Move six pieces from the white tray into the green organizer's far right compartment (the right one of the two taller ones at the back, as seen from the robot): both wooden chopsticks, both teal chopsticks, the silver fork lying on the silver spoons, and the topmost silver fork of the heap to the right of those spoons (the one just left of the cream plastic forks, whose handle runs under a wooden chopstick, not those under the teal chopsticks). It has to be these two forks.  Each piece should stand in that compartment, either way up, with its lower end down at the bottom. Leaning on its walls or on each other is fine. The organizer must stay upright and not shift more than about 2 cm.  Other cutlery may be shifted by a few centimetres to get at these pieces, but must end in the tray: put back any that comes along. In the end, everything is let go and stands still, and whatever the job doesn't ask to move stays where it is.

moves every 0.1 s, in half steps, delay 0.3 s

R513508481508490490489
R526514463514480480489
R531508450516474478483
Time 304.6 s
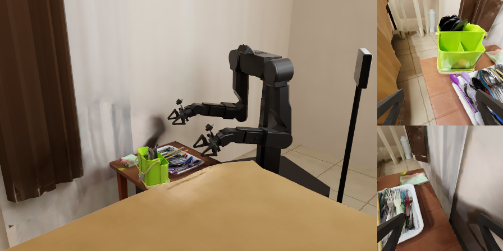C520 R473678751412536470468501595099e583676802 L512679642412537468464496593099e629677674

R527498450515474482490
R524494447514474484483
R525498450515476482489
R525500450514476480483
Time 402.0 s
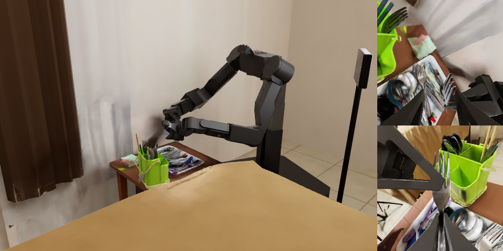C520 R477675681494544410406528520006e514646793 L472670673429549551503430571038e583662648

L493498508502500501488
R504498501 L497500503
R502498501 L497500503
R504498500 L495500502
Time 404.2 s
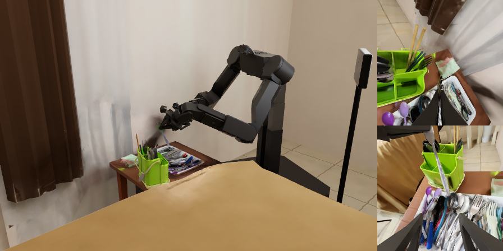C520 R486671696464544418418528551049e529656808 L464655659421560512484460590002e573655645

R500506506 L471434481466486505498
R500506506 L465438481468484505498
R500506506 L451454476469482503498e446458512
R500506506 L439470480470484502498
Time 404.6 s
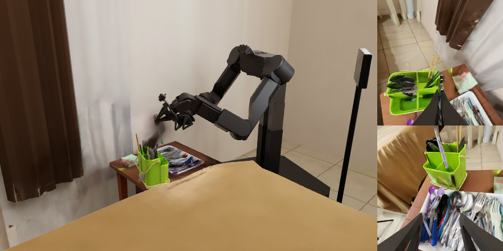C520 R488671697464543417418529550050e531657809 L460642653418556486472483594002e566649643

R500506506 L429498491476486502498
R500504504 L428520493477488500498
R501504503 L456528499489492496498
R501504503 L480548508498498493498
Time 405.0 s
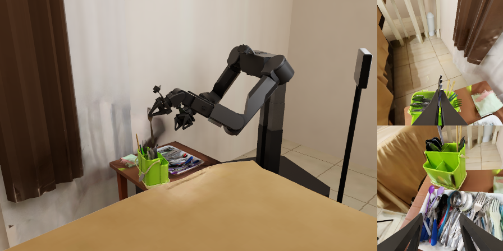C520 R488671697464543417419529551050e531657809 L453634645420548465460501592002e559642643

R501504503 L490558509
R501504503 L491576514
R501504503 L497574520505502493498
R501504503 L497570520505502491498
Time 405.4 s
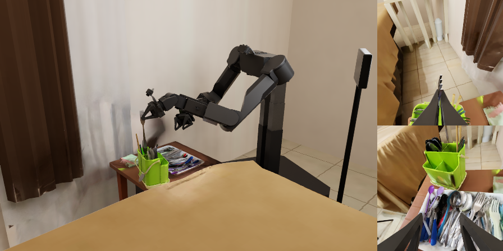C520 R488671697464544418419528551050e531657809 L445637642422542454454511588002e553639647

R501504503 L491562518504502495498
R501504503 L489574517505502493498
R502504501 L493560519505502493498
L498568516505500491498
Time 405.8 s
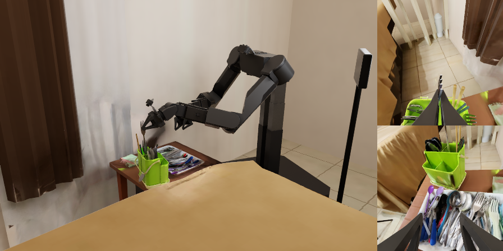C520 R488671697464544418419528551050e531657809 L444651642423544454455513588002e555642649

L494570517504502495498
L492582521505502491498
L498568518505500491498
L497550514504500495498
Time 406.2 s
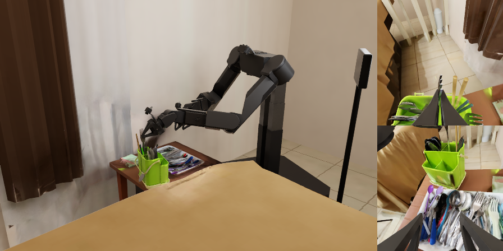C520 R488671697464544418419528551050e531657810 L444661642424546454455514588002e555644652

L494536515
L496526518
L497516520
L495504519504502500514
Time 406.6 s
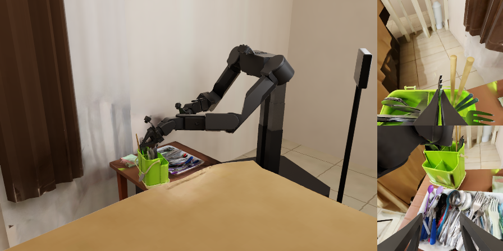C520 R488671697464544418419528551050e531657810 L443672642425548454455515588002e554645655

L493500519504502500513
L494498515502502501511
L497498509
L497500509
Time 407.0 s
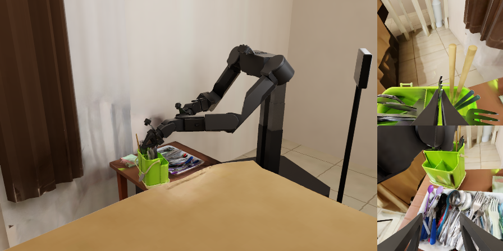C520 R488671697464544418419528551050e531657810 L443675643426550455456514588008e554645656

L497500509
L497500509
L518482521
L538462531
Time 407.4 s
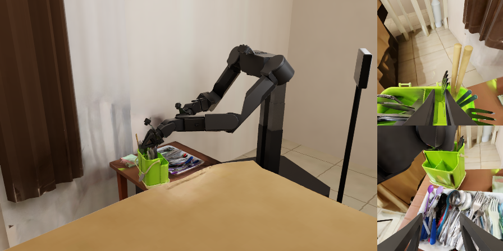C520 R488671697464544418419528551050e531657810 L443675643426549455456514589014e554646656

L538448535498504506500
L545448517497502508516
L552454509498502506516
L556464510499504504509
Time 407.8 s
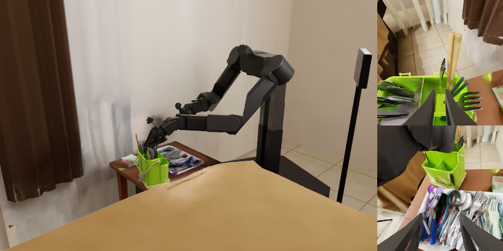C520 R488671697464544418419528551050e531657810 L448674648427553456456513589014e557649655

L534474506
L524476505498502506521
L526482503497502503521
L532486501497502501512
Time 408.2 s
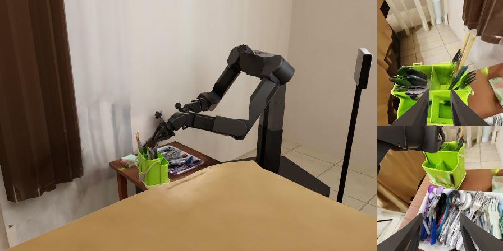C520 R488671697464544418419528551050e531657810 L458668649427552456456513589028e565653651

L529490496
L520486499
L516488502
L516490502
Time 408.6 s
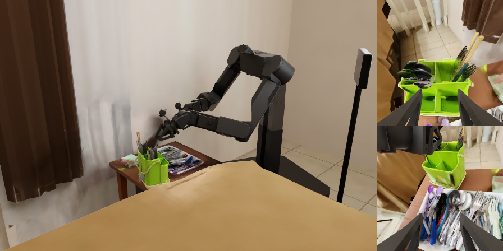C520 R488671697464544418419528551050e531657810 L463666650426552456456513589048e569655649

L520492499
L518492498
L513492499
L506494500
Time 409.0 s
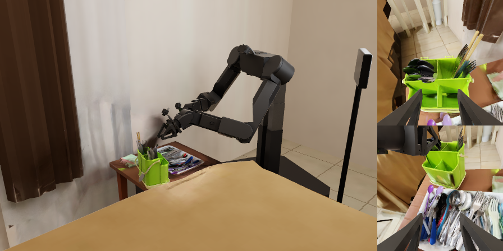C520 R488671697464544418419528551050e531657810 L466665650426551457456512589048e571656648

L504494500
L503496497
L503494497
L503496497
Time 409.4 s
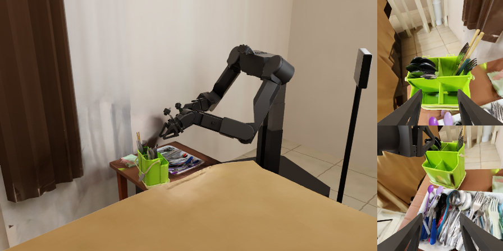C520 R488671697464544418419528551050e531657810 L467664650426551457456512589048e573656647

L503496499
L503496499
L503496499
L503496499
L503496499
L503496499
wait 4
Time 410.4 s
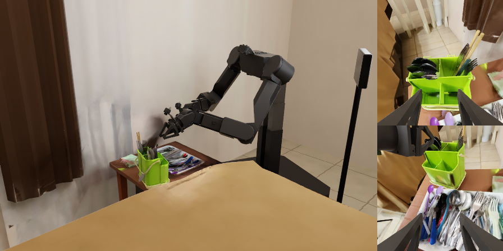C520 R488671697464544418419528551050e531657810 L468664650426550456456513589048e573656647

hold
hold
hold
hold
